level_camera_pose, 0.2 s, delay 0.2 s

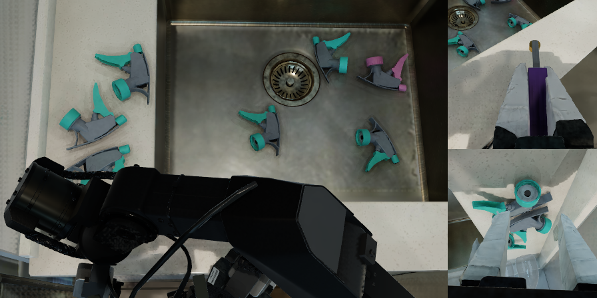R -137 788 152, -24 89 40, -96 -26 1, 45. L 110 787 59, 62 44 65, 76 -15 -63, 16. Camera 1063, 5 97 25, 100 -5 0
R466697288476589540404474501045 L527697265562544565576485437016

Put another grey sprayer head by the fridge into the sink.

R465702289476589539403474500046 L527697265562544565576485437000
